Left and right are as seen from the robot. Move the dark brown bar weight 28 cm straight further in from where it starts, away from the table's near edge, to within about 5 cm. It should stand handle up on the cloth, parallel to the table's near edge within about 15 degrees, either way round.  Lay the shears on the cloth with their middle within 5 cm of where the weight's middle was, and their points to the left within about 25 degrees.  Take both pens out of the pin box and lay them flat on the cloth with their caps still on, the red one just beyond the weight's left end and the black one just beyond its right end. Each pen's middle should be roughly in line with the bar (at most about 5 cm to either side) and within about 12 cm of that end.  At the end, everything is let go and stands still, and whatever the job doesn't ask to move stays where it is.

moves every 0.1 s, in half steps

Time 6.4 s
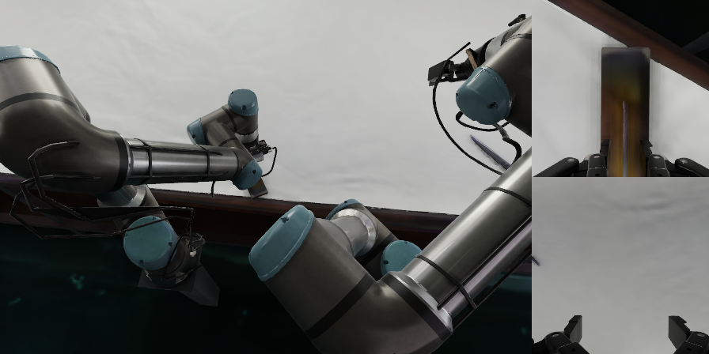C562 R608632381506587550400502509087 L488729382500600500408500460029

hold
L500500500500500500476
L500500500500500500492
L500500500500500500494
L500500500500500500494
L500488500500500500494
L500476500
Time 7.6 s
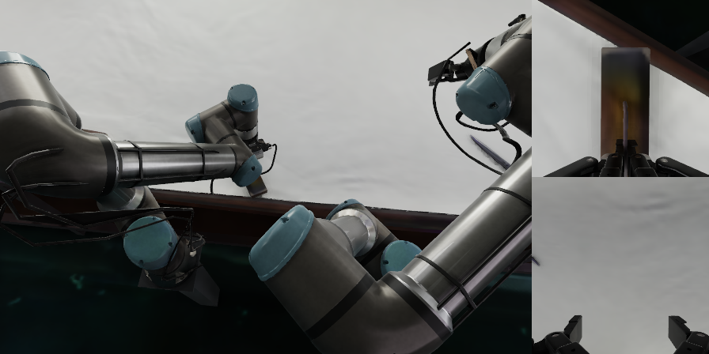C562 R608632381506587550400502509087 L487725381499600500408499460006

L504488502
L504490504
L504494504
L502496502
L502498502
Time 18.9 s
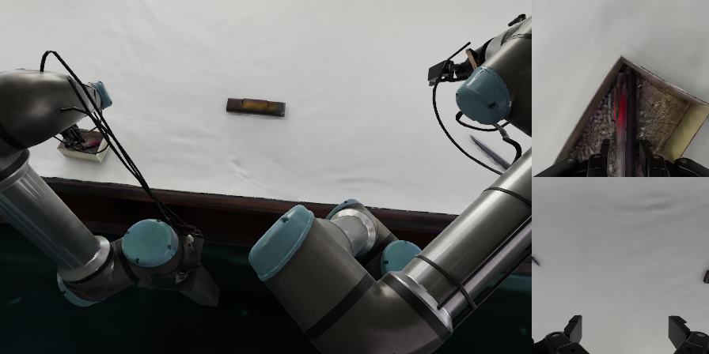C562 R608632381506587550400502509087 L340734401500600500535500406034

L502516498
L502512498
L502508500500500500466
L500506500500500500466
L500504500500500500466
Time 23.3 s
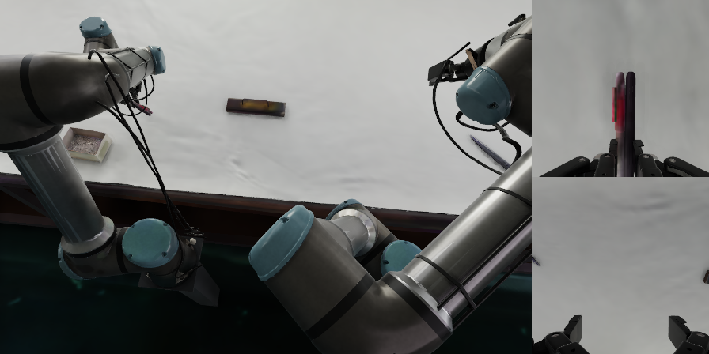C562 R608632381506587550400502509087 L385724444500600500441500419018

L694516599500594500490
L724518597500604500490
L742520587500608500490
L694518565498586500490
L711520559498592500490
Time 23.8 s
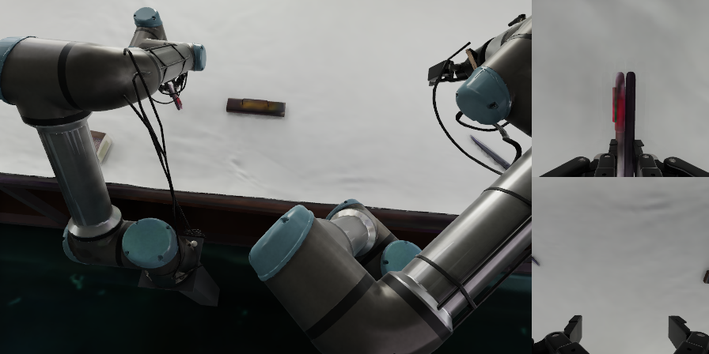C562 R608632381506587550400502509087 L418727458500600500408500460018

L710520548498590500490
L710520540500588500490
L691518529500580500490
L650514518500562500490
L599510510500542500490
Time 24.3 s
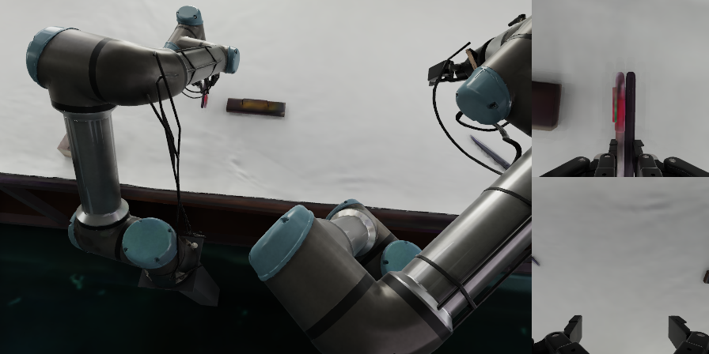C562 R608632381506587550400502509087 L446729464500600500400500501018

L559508505500524500490
L530506504498512500490
L514504501498506500490
L508504501
L504504500
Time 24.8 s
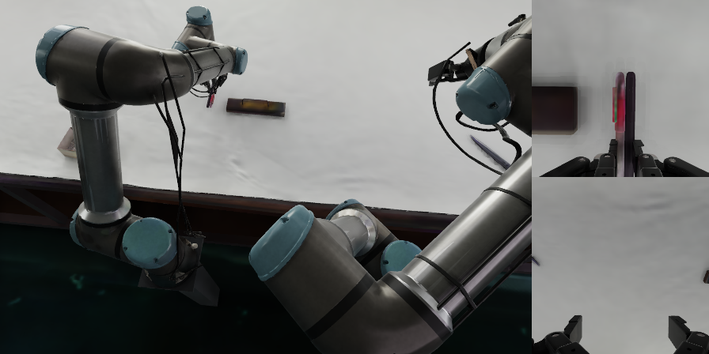C562 R608632381506587550400502509087 L451729465500600500400500509018

L502504500
hold
hold
hold
L500508500
L500516500
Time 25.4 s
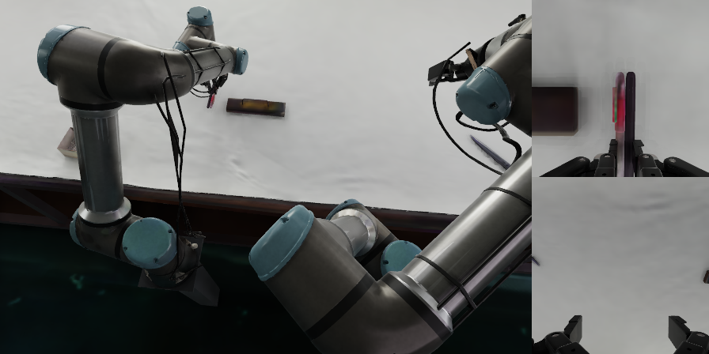C562 R608632381506587550400502509087 L452730465500600499400500509018

L500522500
L498528500
L498532498
L498534498
L498530498
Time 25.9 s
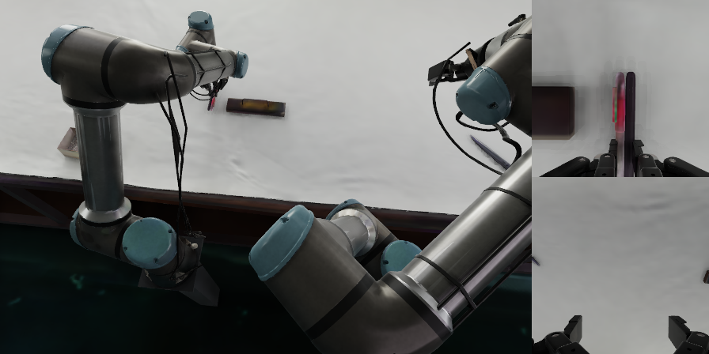C562 R608632381506587550400502509087 L452734465500600499400500509018

L500528500
L500522500
L500518500
L500512498
L498508498
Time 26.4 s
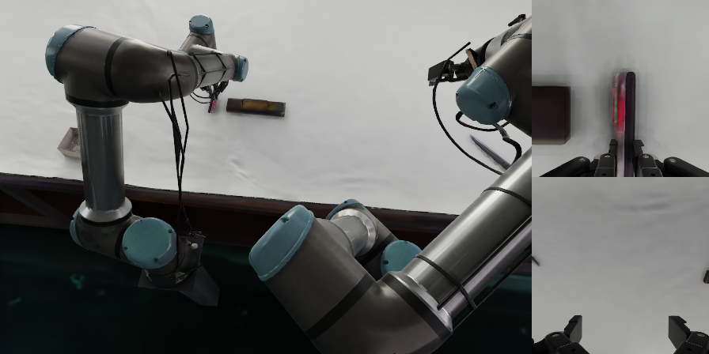C562 R608632381506587550400502509087 L452737465500600499400500509018

L498504498500500500514
L498502498500500500512
L498502500500500500512
L500500500502500500512
L500500500502500500511
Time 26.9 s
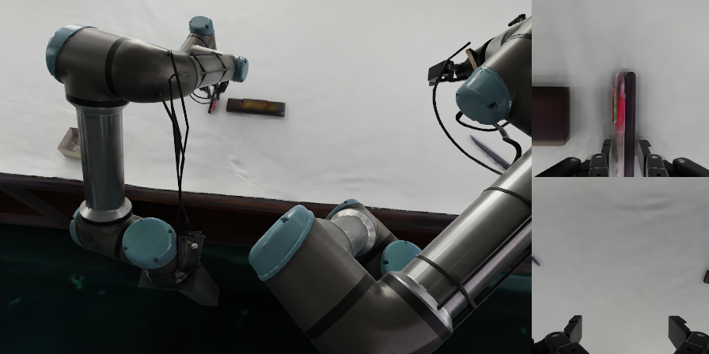C562 R608632381506587550400502509087 L452738465500600500400500509030

hold
L501498510
L502496522
L503496534
L503498542
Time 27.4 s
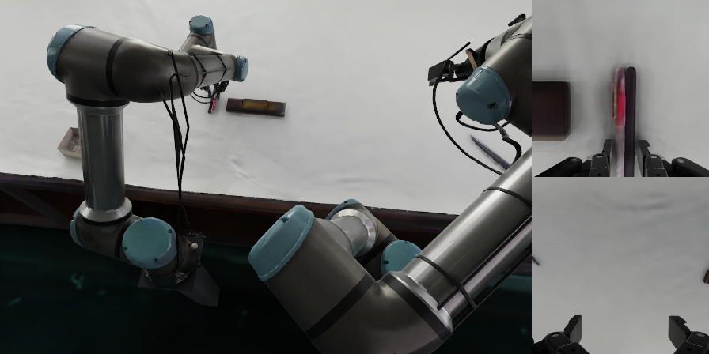C562 R608632381506587550400502509087 L452738466500600500400500509030

L501500544
L503500544
L503500536
L503500534
L502500530
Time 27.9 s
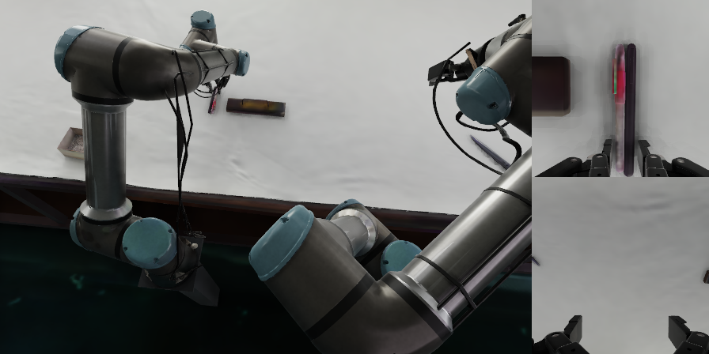C562 R608632381506587550400502509087 L452738472500600500400500509030

L502500530
L500500522
L500500522
L500500520
L502500520
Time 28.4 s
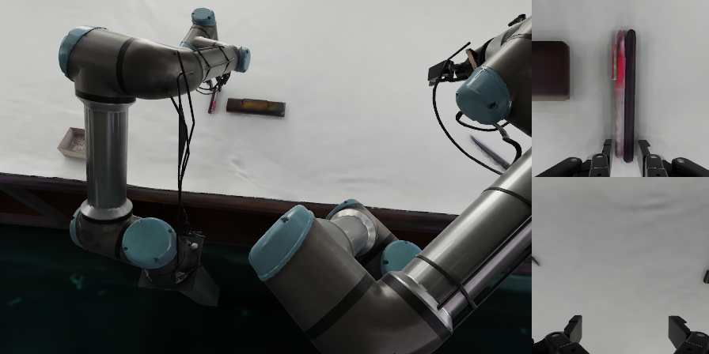C562 R608632381506587550400502509087 L453737476500600500400500509030

L502500520
L501500518
L501500518
L501500516
L501500514
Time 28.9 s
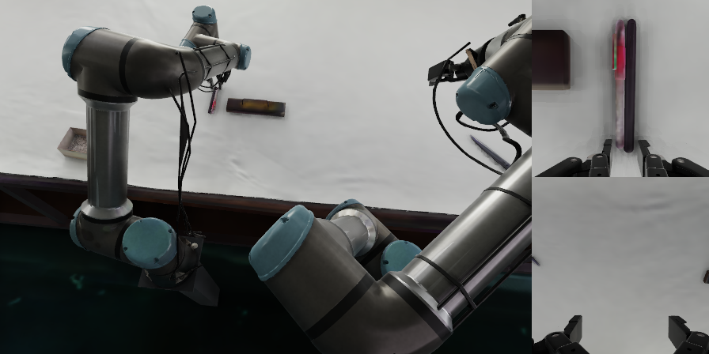C562 R608632381506587550400502509087 L453737478500600500400500509030

L501500514
L499500512
L499500512
L499500512
L501500510
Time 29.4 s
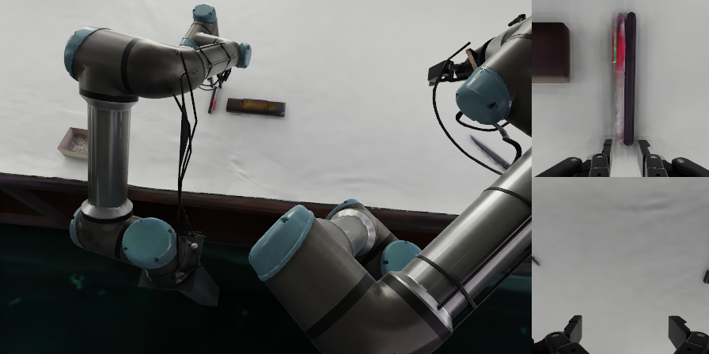C562 R608632381506587550400502509087 L453737480500600500400500509030

L501500510
L499502508
L497502508
L497500508
L495500508
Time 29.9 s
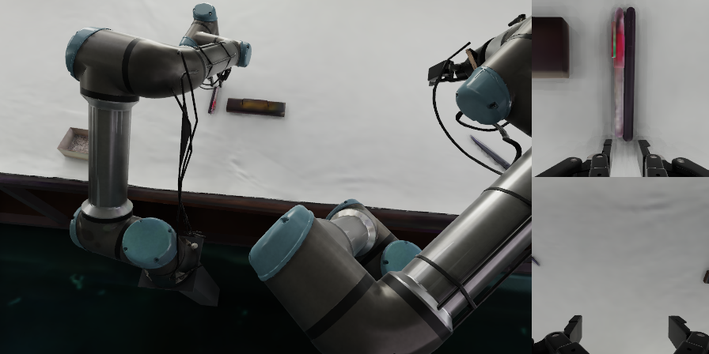C562 R608632381506587550400502509087 L453738481500600500400500509030

L494500506498500500490
L492500505498500500490
L492500503498500500490
L494500502
L496500500500500500495
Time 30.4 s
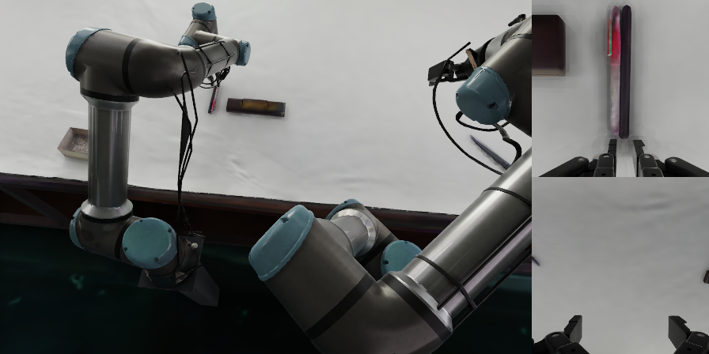C562 R608632381506587550400502509087 L452738482500600500400500509019

hold
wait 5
L500502500
L502502500500504500500
L502502496
L501502492
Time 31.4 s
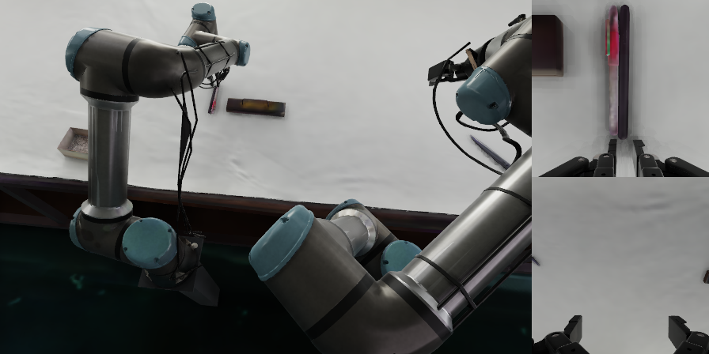C562 R608632381506587550400502509087 L452738482500600500400500510019

L501502484
L498500476
L500500470
L497500466
L497500464
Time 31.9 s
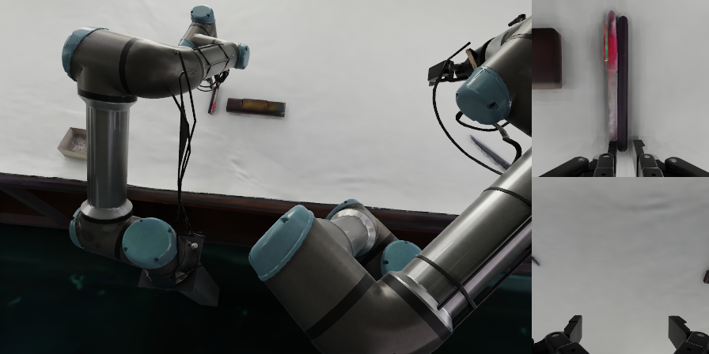C562 R608632381506587550400502509087 L451738478500600500401500511019

L497500462
L499500468
L500500474
L501498482500500500480
L501498490500500500480
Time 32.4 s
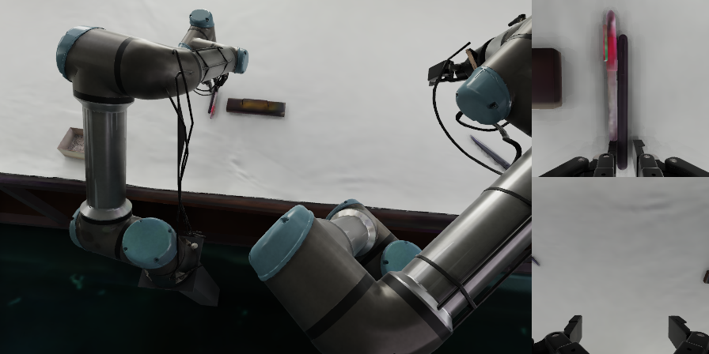C562 R608632381506587550400502509087 L451738474500600500401500511019

L502498494500500500480
hold
L502498500500500500490
L502498500500500500491
L502498500500500500491
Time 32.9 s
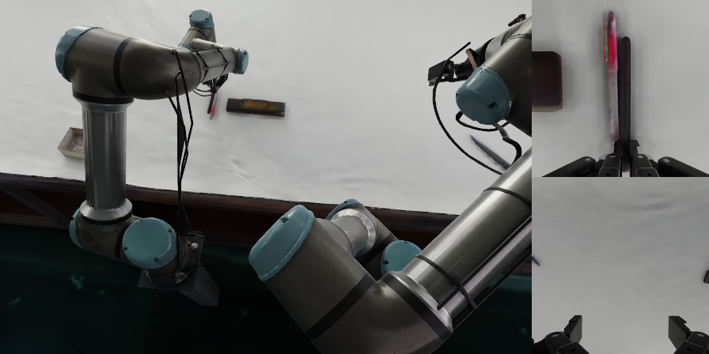C562 R608632381506587550400502509087 L451738473500600500401500511009

L500498500500500500491
L500488500
L500476500
L500466500
L500458502
L500454502
L500452502
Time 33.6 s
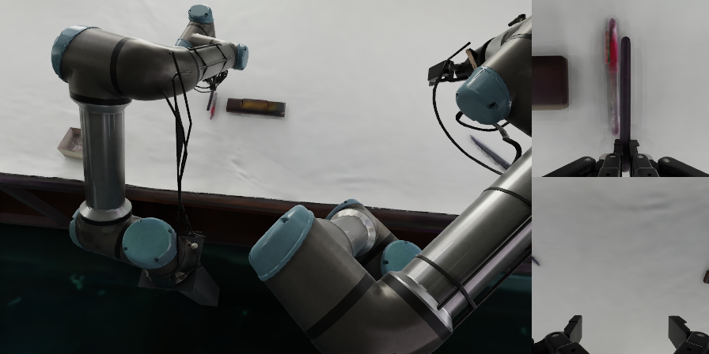C562 R608632381506587550400502509087 L451733473500600500401500511009

L500452502
L500452502
L500452502
L500452500
L500452500
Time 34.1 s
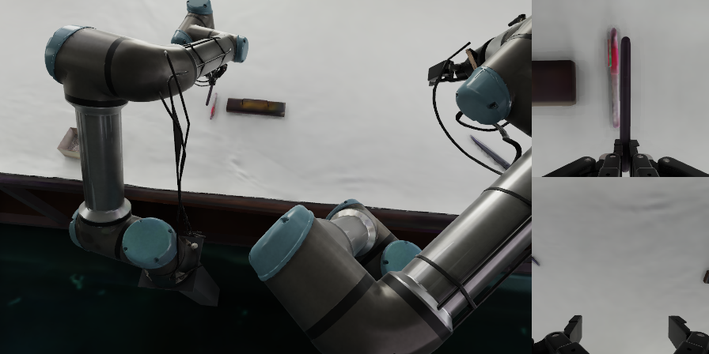C562 R608632381506587550400502509087 L451726473500600500401500511009

L500450500
L500462502
L500474502
L500484502
L500492502
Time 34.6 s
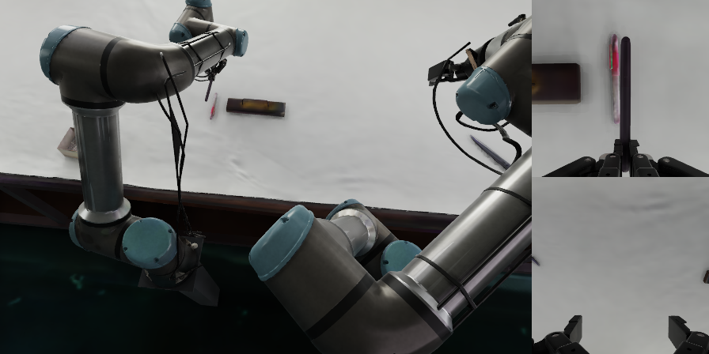C562 R608632381506587550400502509087 L451721473500600500401500511009

hold
hold
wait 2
L536502503
L635504505
L769508497500498500491
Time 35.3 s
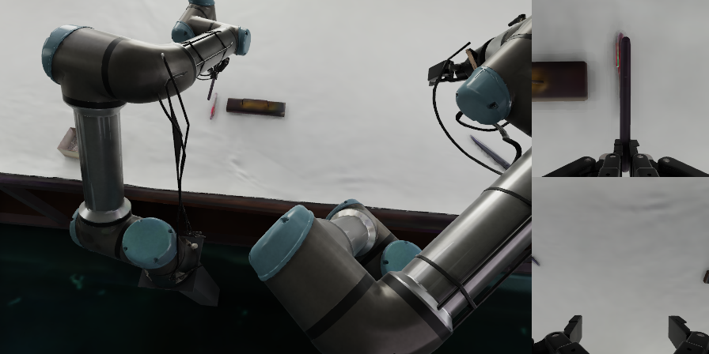C562 R608632381506587550400502509087 L457720474500600500401500511009

L752512494
L702512492
L772514466
L712512469
L800514436
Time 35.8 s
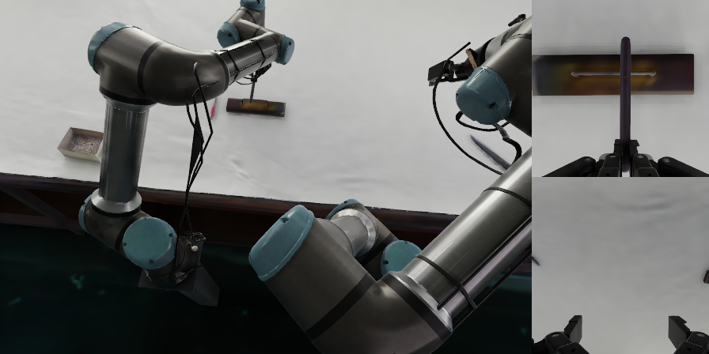C562 R608632381506587550400502509087 L496721472500600500401500510009

L728510446
L759512421500498500491
L723510422
L660510439
L597506460
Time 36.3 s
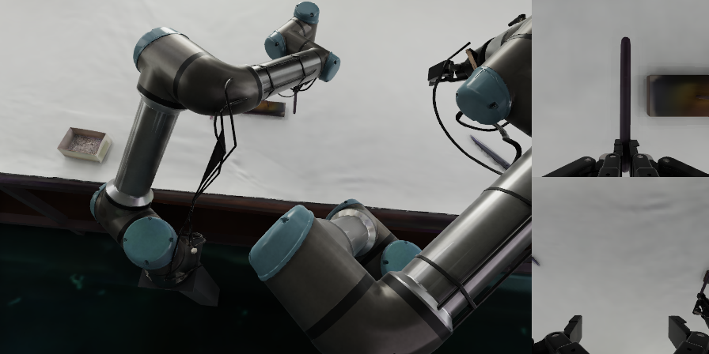C562 R608632381506587550400502509087 L534722461500600500400500509009

L541506481
L508504495
L490504503
L483502507
L479502510
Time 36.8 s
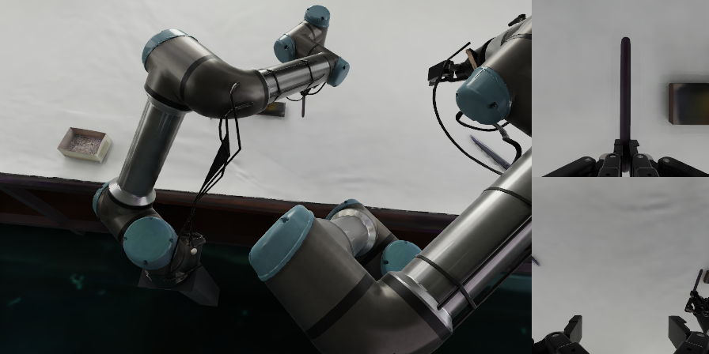C562 R608632381506587550400502509087 L540723458500600500400500509009

L481502510
L484502505
L492500503
hold
hold
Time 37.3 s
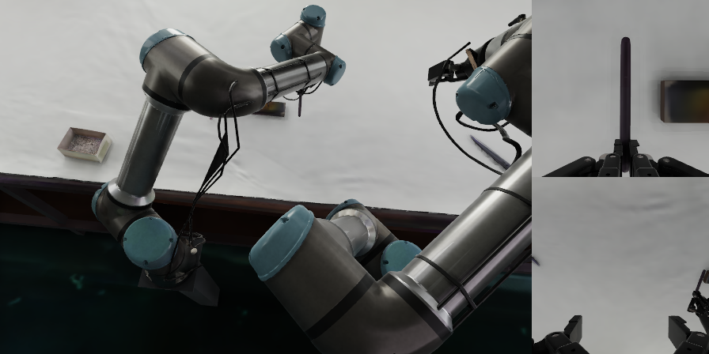C562 R608632381506587550400502509087 L537724459500600500400500509009

L504496500
L506496500
L504496500
L504498500
L504498500
hold
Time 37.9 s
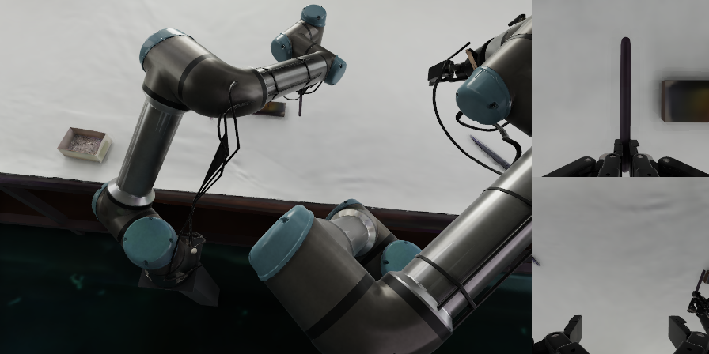C562 R608632381506587550400502509087 L537723459500600500400500509009

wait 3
L498512498
L498522498
L498532500
L498542498
L498548498
